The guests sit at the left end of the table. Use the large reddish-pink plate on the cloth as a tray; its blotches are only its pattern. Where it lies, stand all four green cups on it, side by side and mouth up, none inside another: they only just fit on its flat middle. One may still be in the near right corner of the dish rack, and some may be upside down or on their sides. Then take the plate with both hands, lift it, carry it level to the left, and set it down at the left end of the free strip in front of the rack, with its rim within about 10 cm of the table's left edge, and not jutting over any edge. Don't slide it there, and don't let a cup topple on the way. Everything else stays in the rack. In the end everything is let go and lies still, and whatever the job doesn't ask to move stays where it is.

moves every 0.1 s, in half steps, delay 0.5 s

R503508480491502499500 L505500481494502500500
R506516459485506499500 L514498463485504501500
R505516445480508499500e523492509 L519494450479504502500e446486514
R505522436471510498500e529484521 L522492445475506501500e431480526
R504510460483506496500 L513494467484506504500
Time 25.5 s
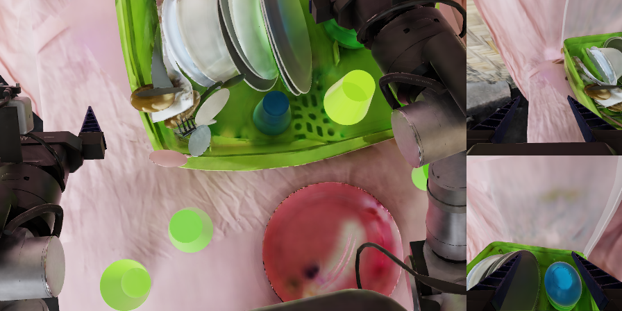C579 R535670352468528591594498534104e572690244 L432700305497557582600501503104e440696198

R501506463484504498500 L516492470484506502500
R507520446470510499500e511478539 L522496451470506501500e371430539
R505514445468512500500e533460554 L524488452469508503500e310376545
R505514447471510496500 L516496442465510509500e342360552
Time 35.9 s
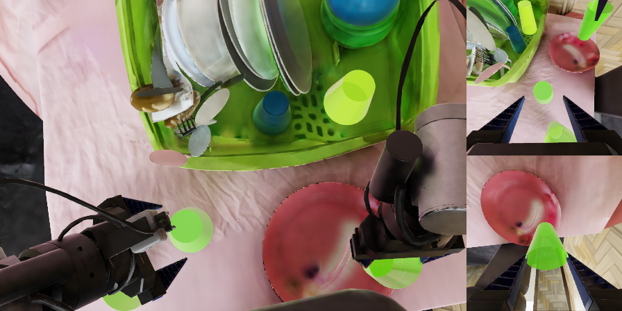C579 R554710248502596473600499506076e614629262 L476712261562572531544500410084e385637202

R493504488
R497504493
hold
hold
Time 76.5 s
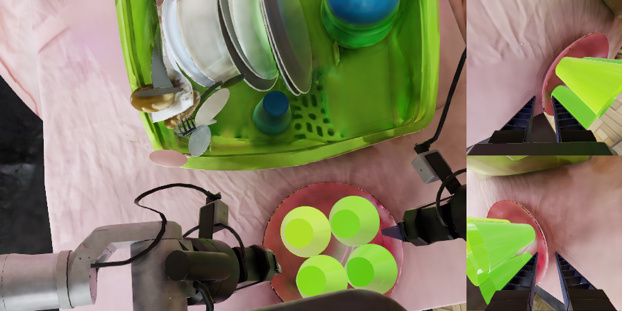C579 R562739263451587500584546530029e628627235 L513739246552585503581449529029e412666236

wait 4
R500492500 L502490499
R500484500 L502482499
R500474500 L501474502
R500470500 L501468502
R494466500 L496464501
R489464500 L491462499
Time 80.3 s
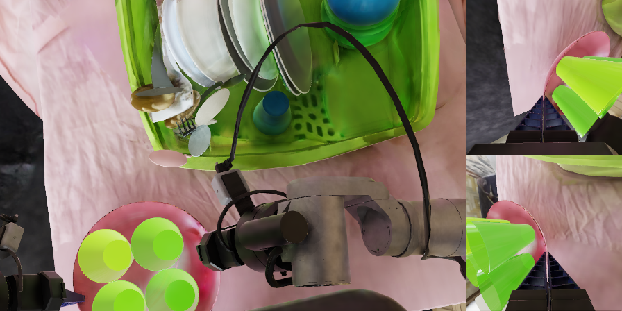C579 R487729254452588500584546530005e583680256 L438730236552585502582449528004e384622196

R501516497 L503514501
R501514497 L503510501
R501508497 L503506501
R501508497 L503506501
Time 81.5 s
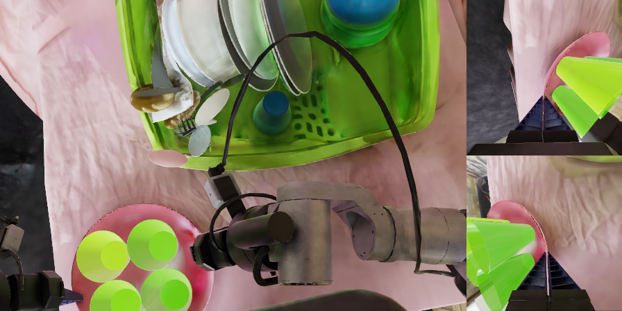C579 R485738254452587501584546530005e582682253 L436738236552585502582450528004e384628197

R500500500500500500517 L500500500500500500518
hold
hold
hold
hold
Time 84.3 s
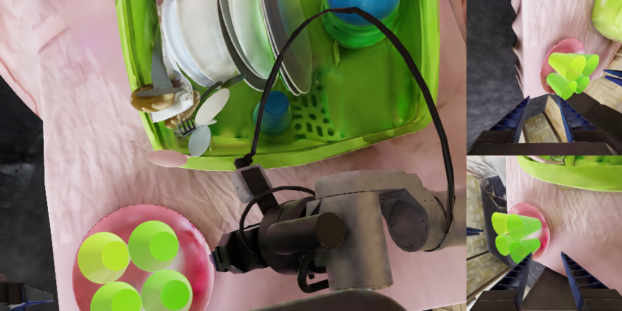C579 R495716254452587500584546530061e588675259 L426716235552585502581450529061e386609191

done
